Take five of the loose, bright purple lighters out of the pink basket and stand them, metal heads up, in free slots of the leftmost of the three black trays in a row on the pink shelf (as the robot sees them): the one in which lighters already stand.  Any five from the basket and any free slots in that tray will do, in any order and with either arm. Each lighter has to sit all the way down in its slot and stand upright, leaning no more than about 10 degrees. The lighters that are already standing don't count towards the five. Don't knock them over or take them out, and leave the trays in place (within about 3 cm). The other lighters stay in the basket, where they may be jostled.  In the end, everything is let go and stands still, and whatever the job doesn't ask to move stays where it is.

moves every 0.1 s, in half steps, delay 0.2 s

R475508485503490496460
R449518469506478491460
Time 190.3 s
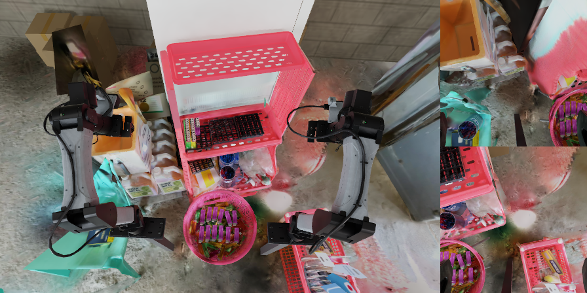C561 R590674358503588547600500494098 L414673363504588547600498494098

R423546460505462487462
R411568457504450482480
R404594458497438477491
R402608460493430472500
R402608460494420470500
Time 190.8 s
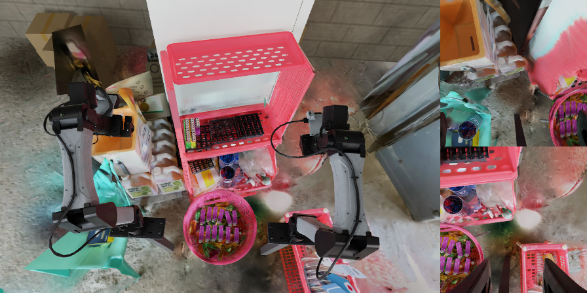C561 R575685352496589546599496516040 L414673363504588547600498494098

R404606458496416469500
R409616457491410465500
R413628456487406463500
R419624455489404463500
R423618449493402464500
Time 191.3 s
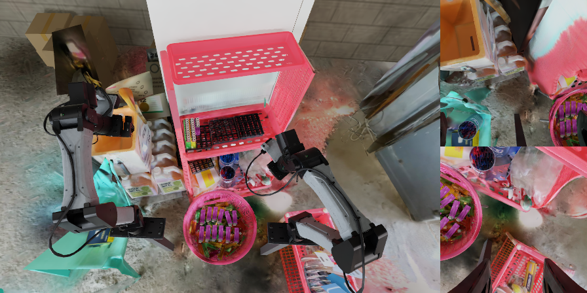C561 R552711342488594533572485568040 L414673363504588547600498494098

R427606448499400467500
R431604447500400469500
R436604444502400470500
R439604440502398470500
R441606439502398470500
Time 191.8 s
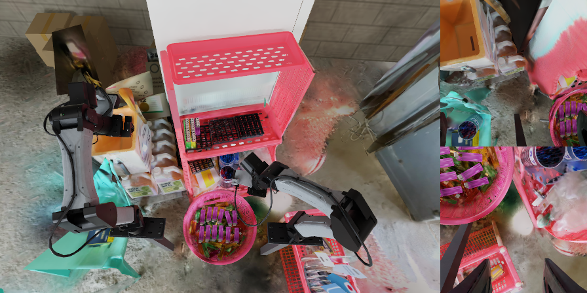C561 R534736331490597521512480597040 L414673363504588547600498494098

R443608437502398470500
R437608438504398472500
R428606440505396475500
R428612440507396475500
R422616443507396477500
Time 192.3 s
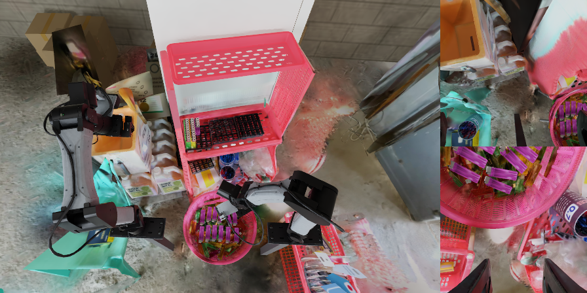C561 R520760317495599515446484583040 L414673363504588547600498494098

R424626454508400481500
R433636460506404481500
R452642474506412481500
R463644482508418483500
R475620495506438489500
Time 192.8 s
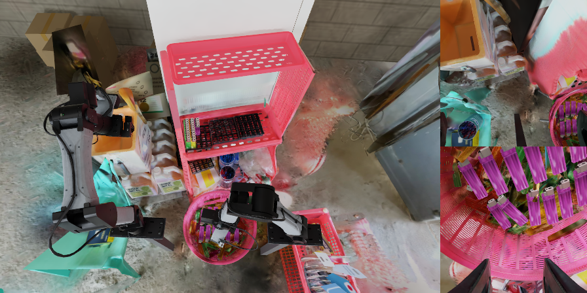C561 R508790305501599515406496535040 L414673363504588547600498494098

R482596498506456493500
R486564509502476498500
R484548517500490502500
R487526516
R485514511
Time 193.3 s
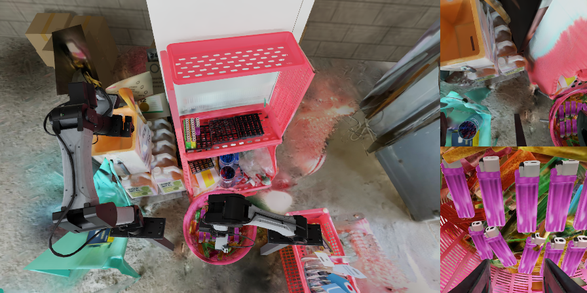C561 R506812304503599516400502506040 L414673363504588547600498494098

R486506507
R484504507
R487504505
R487504505
R487504505
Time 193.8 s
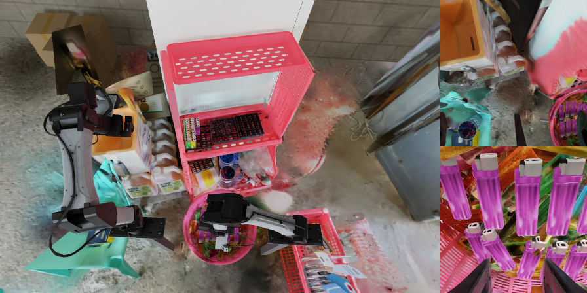C561 R506814305503599516400502506040 L414673363504588547600498494098

R487504505
R487504505
R491504506
R497502505
R500502502
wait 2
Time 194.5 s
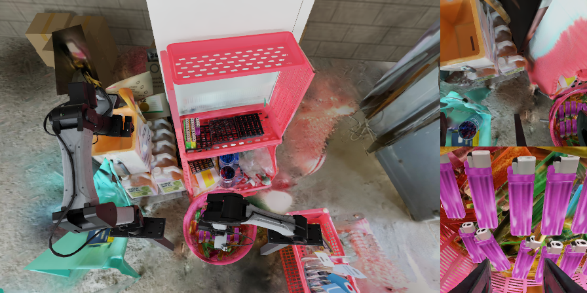C561 R505815305502599516400501505040 L414673363504588547600498494098

R482522476503498505500
R465544452504496509500
R469548451503498507500
R481538463
R489522483501506504500
R492514490499506504500
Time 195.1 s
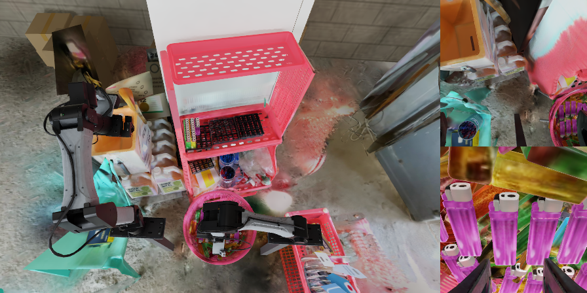C561 R501821299498599517400498500040 L414673363504588547600498494098

R498506500500508502500
R502504509500508502500
R501500506500508502500
hold
R504500501
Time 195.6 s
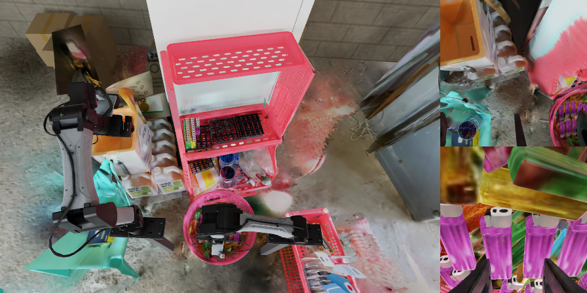C561 R500824299497599517400497502040 L414673363504588547600498494098

R504500501
R504500501
R504500501
hold
R504500501
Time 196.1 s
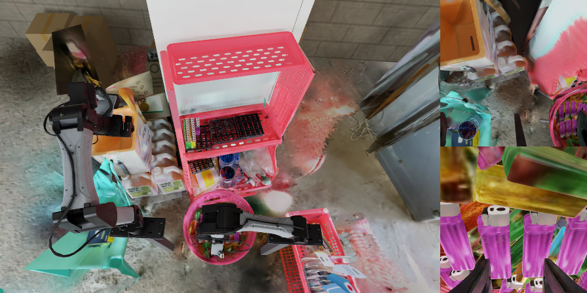C561 R500824299497598517400496503040 L414673363504588547600498494098

hold
R504500499
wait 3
R519510498499498494500
R533520499500498490500
R542526496500498488500
R544528497500498488500
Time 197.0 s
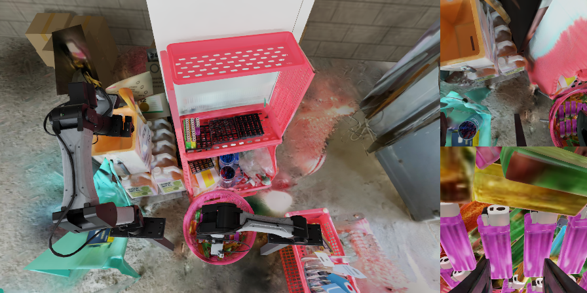C561 R500824299497599517400497505040 L414673363504588547600498494098

R519518498499500496500
R500512500500502500500
R488508500499500504500
R482508500
R486506499
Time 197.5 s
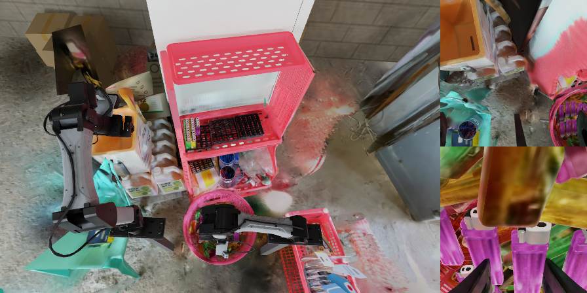C561 R507828299503599517400502505040 L414673363504588547600498494098

R488504500
R490502500502498502495
R492502500502498502495
R490502500502498502490
R490502500500498502490
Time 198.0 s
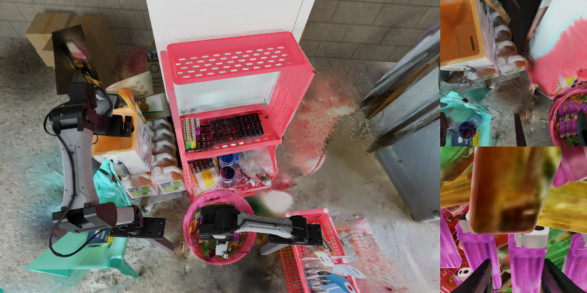C561 R506829299503599517400502505037 L414673363504588547600498494098

R490502500500498502490
R490502500500498502490
R490502500500498502490
R490500500500498502490
R490502500500498502495
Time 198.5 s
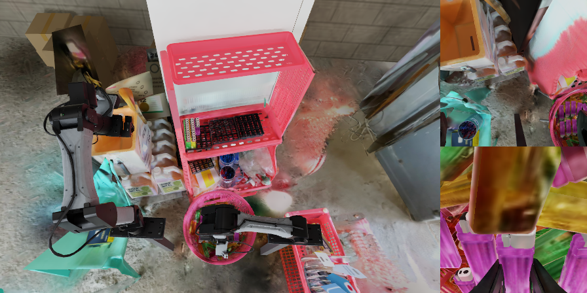C561 R506829299503599517400502505021 L414673363504588547600498494098

R490500500502498502495
R490500500502498502495
R492500500500498502505
R490502500
R490502500
R490500500
R490500500
R492500500
R492500500
R492500500
R489500502
R491500502
R492500500
R492500500
R475462501501500506500
R459424502500500510500
R455378501506512522500
R445344501509526535500
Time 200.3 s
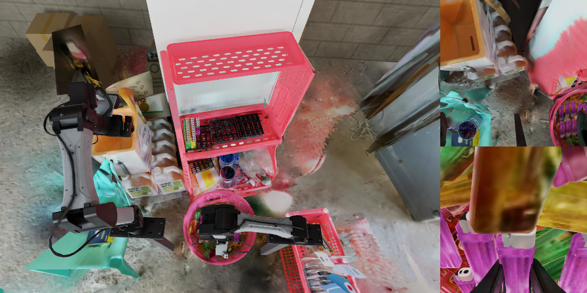C561 R507828299503599517400502505021 L414673363504588547600498494098

R456338526513552546500
R469344553516572552500
R478360569515584556500
R482372580513588558500
R481382582510588559500
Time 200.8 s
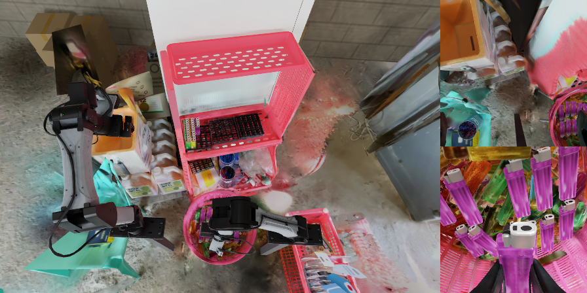C561 R501800303486596523406479528021 L414673363504588547600498494098

R484386578508588561500
R482390576506586562500
R485392574505586566500
R498398569503584566500
R515406564501582564500
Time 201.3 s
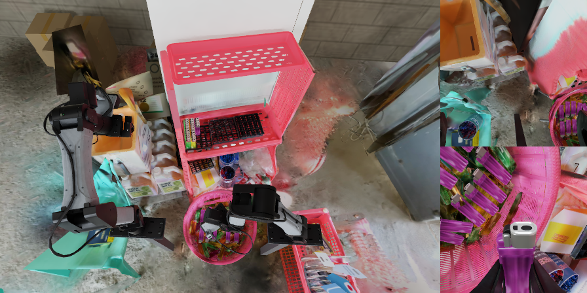C561 R497780318469586541447448567021 L414673363504588547600498494098

R515406566501582566500
R504402568500580571500
R494396570500578578500
R494394568502576580500
R485382572501574586500
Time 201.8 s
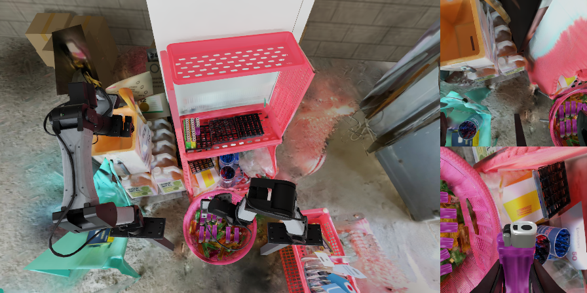C561 R497765329463573558502439579021 L414673363504588547600498494098

R474370578502572592500
R475364581503570595500
R475360581503568597500
R485360583503566597500
R489360585504564599500
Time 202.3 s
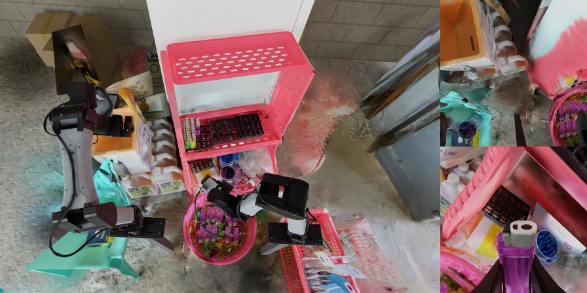C561 R493745344461551577567459562021 L414673363504588547600498494098

R490378598505560595500
R492400607504558589500
R492424607504544572500
R492448600501532555500
R502478560500518531500
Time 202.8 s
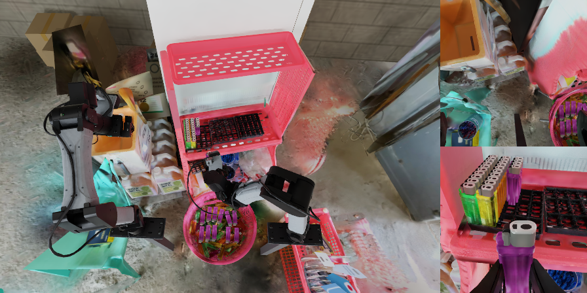C561 R490725363471530591596505529021 L414673363504588547600498494098

R506494522499508516500
R500500500498502508500
R496498497
hold
R496498497
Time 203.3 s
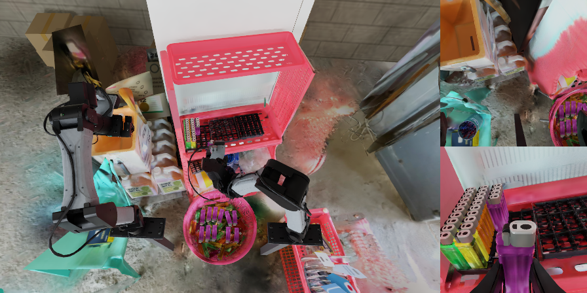C561 R491723372477527594596520518021 L414673363504588547600498494098

R496498497
R496498497
R496496497
R496496497
R496496497
R496496497
R496496497
R496496497
R498496498
R500496500
R488486538502502502500
R474478576503504505500
R465476619503504505500
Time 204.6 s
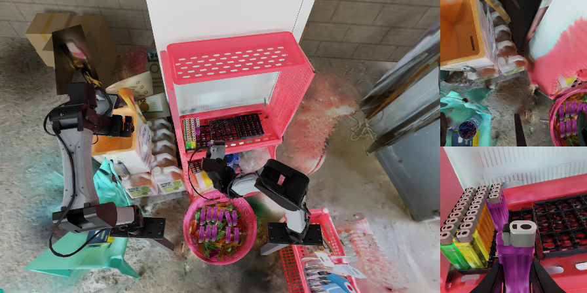C561 R491723373477527594596521517021 L414673363504588547600498494098

R469482641501504504500
R473492643
R474498638
R476508609502494498500
R479516583504492499500
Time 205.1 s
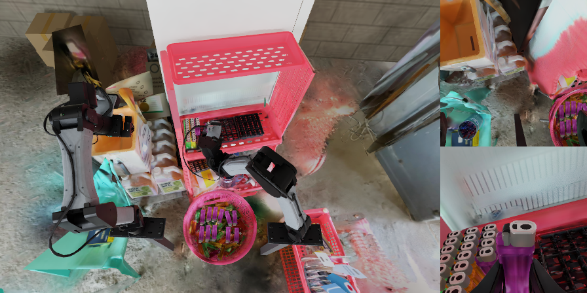C561 R487721395482526595596525511021 L414673363504588547600498494098

R484524550503492496500
R489524533503494496500
R497520516501496496500
R503520505499496496500
R504510503
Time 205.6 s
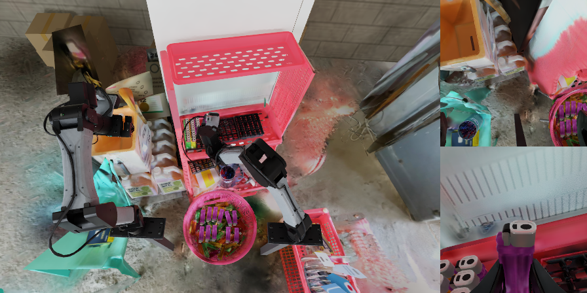C561 R485728411481526595596525512021 L414673363504588547600498494098

R505506503
R505508503
R505508503
R505508503
R505508503
R505508503
R506508501
R504508499
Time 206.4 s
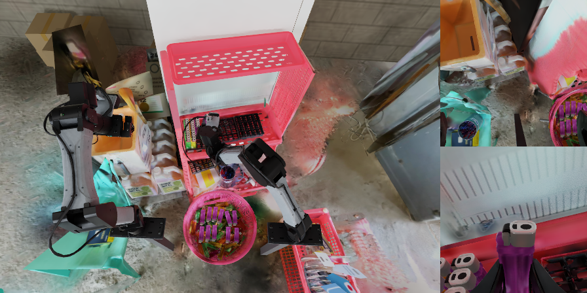C561 R485729411481526595596525512021 L414673363504588547600498494098

R502506498
R502508498
R503508496
R503508496
R502508498
R502506498
R502506498
R502506498
R502506498
R507520497497500493500
R511534496498500491500
R513540497497500493500
R511540496497500493500
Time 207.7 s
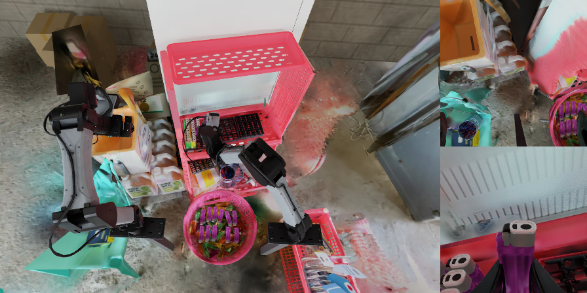C561 R486730412481526595596524513021 L414673363504588547600498494098

R513528497
R515524497
R519526498
R521526496497500495500
R523528497497500495500
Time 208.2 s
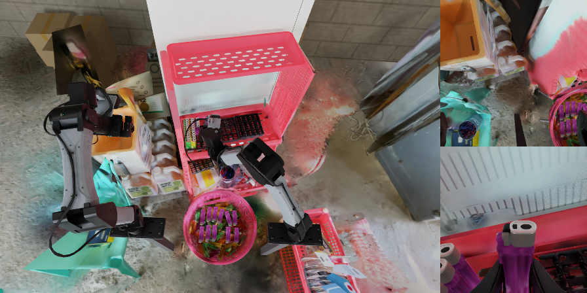C561 R487733412481525595596523513021 L414673363504588547600498494098

R523528497497500493500
R511520494495500493500
R501512494495500493500
R501506496497502495500
R498500500
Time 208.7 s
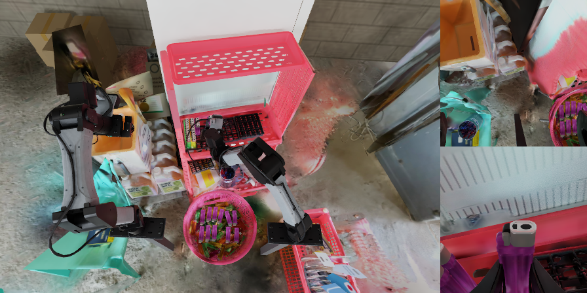C561 R489733412480524595596524514021 L414673363504588547600498494098

hold
hold
hold
hold
hold
hold
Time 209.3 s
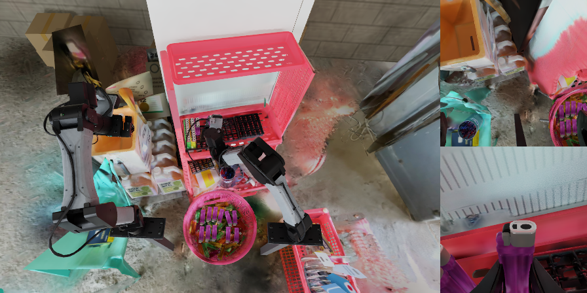C561 R489733412480525595596524514021 L414673363504588547600498494098

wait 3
R507510497
R511522496498500498500
R509526498499498496500
R506528499504496493500
R504530501506494493500
R502534500506492493500
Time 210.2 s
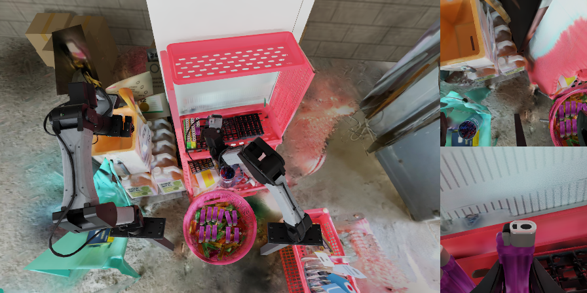C561 R488733413480525595596523514021 L414673363504588547600498494098

R502538498502492492500
R503542496500492492500
R489534494497498487500
R473526492495502485500
R473508494503504486500
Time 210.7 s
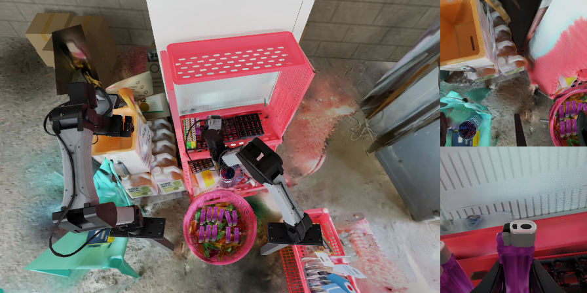C561 R488735413480522595597518517021 L414673363504588547600498494098

R475502495510502490500
R488492498509498496500
R500480500504498499500
R500492502
R497504504
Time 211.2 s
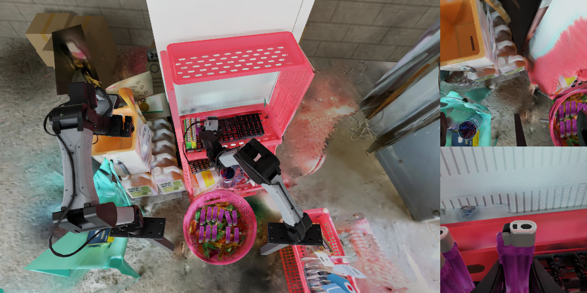C561 R487736413485523596599509513021 L414673363504588547600498494098

R494504501
R494502501
R494502501
R494502501
R494502501
R494502501
R494504501
R494504499
R494502499
R494502499
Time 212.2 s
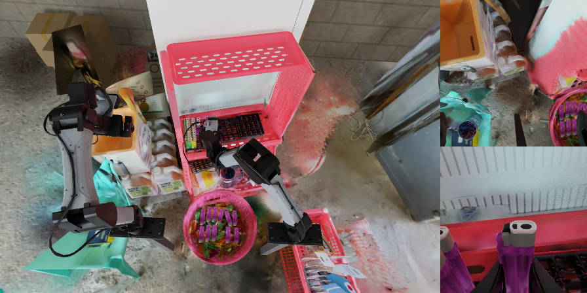C561 R487736413485522596599509513021 L414673363504588547600498494098

R496502499
R496502499
R496502499
R498502500500498500520
R500500500500500500520
R500500500500500500511
hold
R495464474504498503500
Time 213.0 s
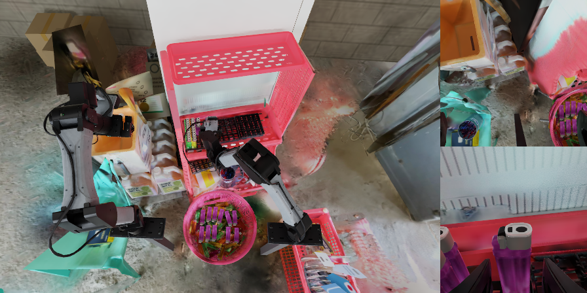C561 R487736413485522596599509513039 L414673363504588547600498494098

R490430447505496505500
R503424405505498507500
R507406375510500510500
R518422355510502512500
R529452347506506511500
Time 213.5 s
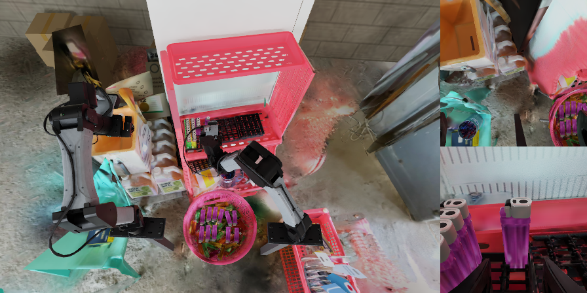C561 R488734403483523596598507516039 L414673363504588547600498494098

R536478344499502494500
R538486344496496481500
R532496355495482462509
R524510364494468450509
R515532385494458438505
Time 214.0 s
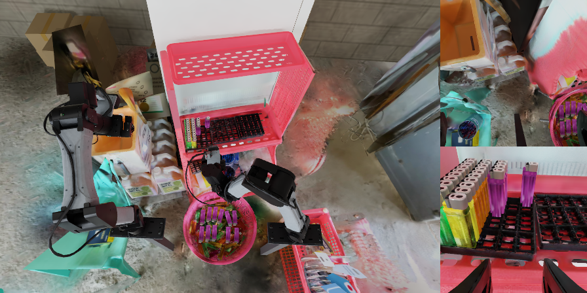C561 R491732369477527594597498524042 L414673363504588547600498494098

R507544397496452432500
R502572411492444427500
R503596417492438421500
R500596422491434423500
R502602421492430421500
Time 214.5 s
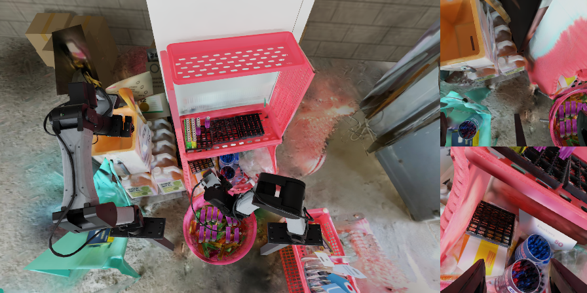C561 R494744346468546583575459552048 L414673363504588547600498494098

R487586424494428429500
R474574427497424434500
R472572429497422436500
R470570428496420438500
R472570427496418440500
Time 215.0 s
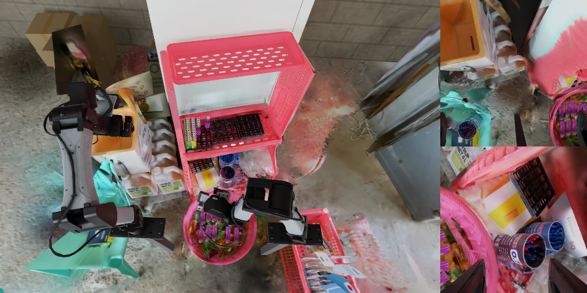C561 R494764332465568564520438576048 L414673363504588547600498494098

R476574426496416442500
R479576424495414444500
R481578423493414443500
R482582419493412445500
R480582416490412449500
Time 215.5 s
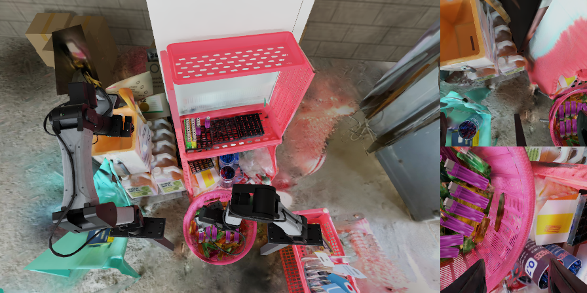C561 R493780318471585544455447572048 L414673363504588547600498494098

R482592417490410451500
R484600419488410451500
R487616432487412452500
R489624443485414456500
R493610472486438469500
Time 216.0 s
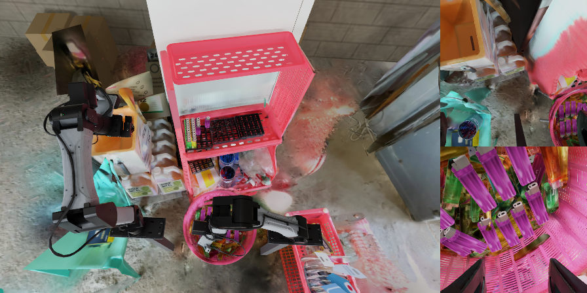C561 R491801304487595527410477536048 L414673363504588547600498494098

R497588495488460479500
R491560502491478492500
R487542502494490499500
R498522500
R505510497496498499500
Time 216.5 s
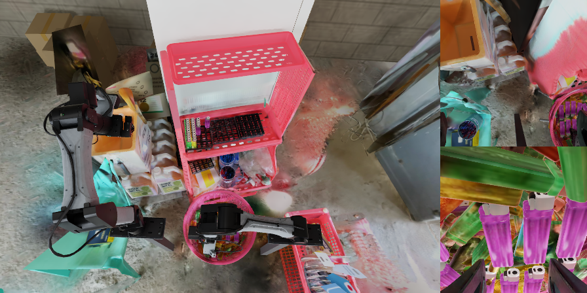C561 R492822300498598519400496507048 L414673363504588547600498494098

R503502496
R505502497
R505502497
R504502499
R504502499
R505502497
R505502497
R505502497
R504502499
R505502497
R504502499
R504502499
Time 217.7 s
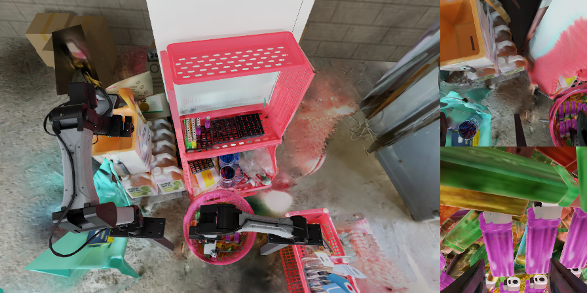C561 R492824300498598519400497505048 L414673363504588547600498494098

hold
R516510499497502495495
R529520498498502491495
R537526497498502489491
R537526497498502489494
R508516491498496498500
R483508484499492504500
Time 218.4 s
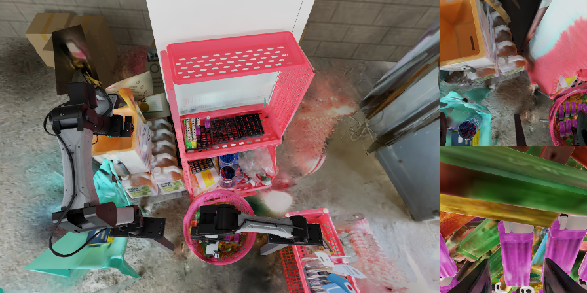C561 R496827300501598518400501505040 L414673363504588547600498494098

R475506485497492505500
R473506484497494505500
R493504494498498502500
R509504506498502498500
R511502506498502498495
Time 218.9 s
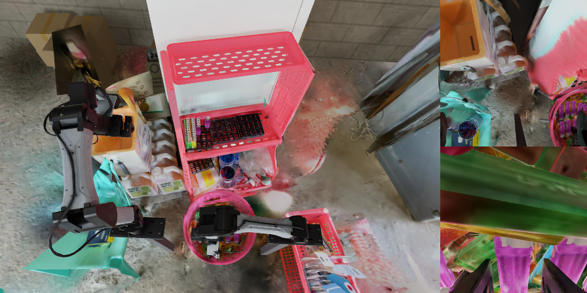C561 R495829299501598518400500503038 L414673363504588547600498494098

R510502502498502498495
R510502502498502498490
R510502502498502498490
R510502502498502498490
R510502502498502498490
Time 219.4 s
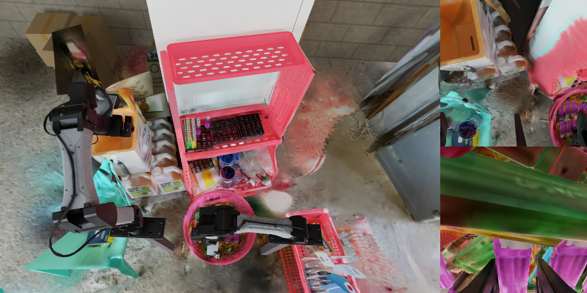C561 R495829299501598518400500503028 L414673363504588547600498494098

R508502500498500498490
R508502500498500498490
R508502500498500498495
R506502499498500498495
R508502500498500498495
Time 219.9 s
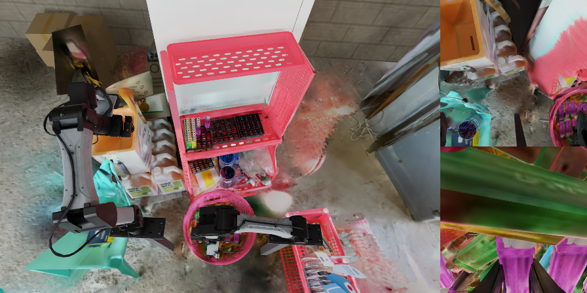C561 R495829299501598518400500504021 L414673363504588547600498494098

R506502499498500500505
R506502499
R508502500
R508502500
R508502500
R508502500
R508502500
R508502500
R508502500
R508502500
R508502500
R508502500
R485458501499500504500
R460416504500500510500
R449366510503520525500
R429330516508538540500
R436320532510562551500
